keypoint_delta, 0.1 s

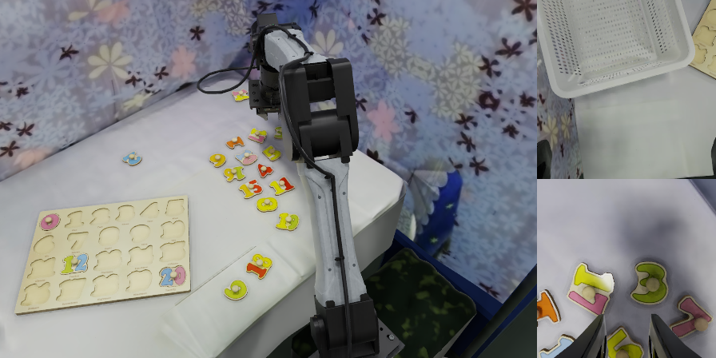R 7 633 776, -2 94 33, 100 0 7, 29. L -455 394 154, -30 88 38, 79 0 61, 98. Camera 707, 0 74 67, 100 0 0

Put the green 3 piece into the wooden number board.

R508508510501500499491500502 L500500500500500500500500500
